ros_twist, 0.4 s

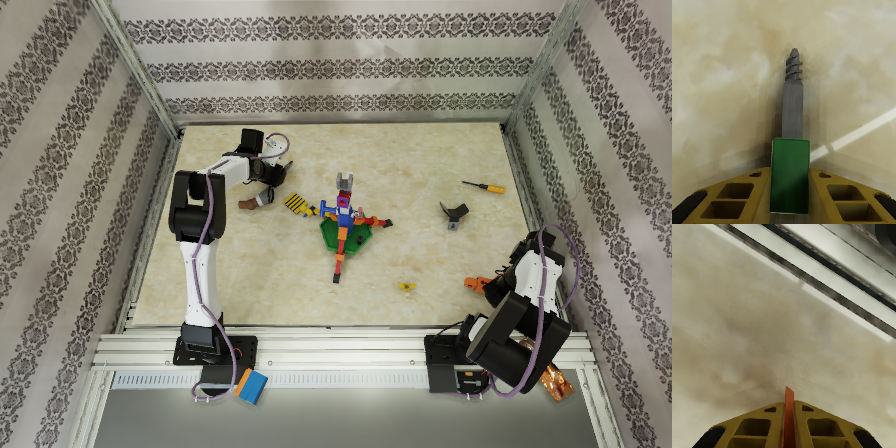R 119 -393 50, 0 -1 -100, -48 88 -1, 4. L 531 198 24, 48 -28 -83, -49 -87 1, 19. Camera -173 -11 966, 49 2 -87, 0 -100 -2

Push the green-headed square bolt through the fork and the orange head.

right_twist: {linear: {x: 0.000, y: 0.000, z: 0.000}, angular: {x: 0.00, y: 0.00, z: 0.00}}
right_gripper: {position: 0.000}
left_twist: {linear: {x: -0.001, y: 0.000, z: 0.019}, angular: {x: 0.00, y: 0.00, z: 0.00}}
left_gripper: {position: 0.000}
